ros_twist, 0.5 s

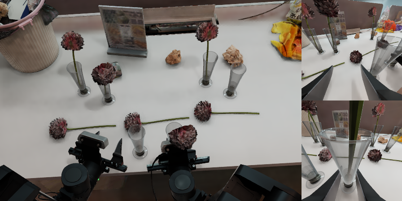R 350 -48 62, 98 13 -18, 14 -99 1, 32. L 354 139 75, 93 -32 -20, -33 -95 0, 70. Camera -7 -16 849, 53 4 -84, 1 -100 -4

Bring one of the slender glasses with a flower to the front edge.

right_twist: {linear: {x: -0.002, y: 0.002, z: -0.007}, angular: {x: 0.00, y: 0.02, z: 0.00}}
right_gripper: {position: 0.021}
left_twist: {linear: {x: 0.000, y: 0.000, z: 0.000}, angular: {x: 0.00, y: 0.00, z: 0.00}}
left_gripper: {position: 0.070}
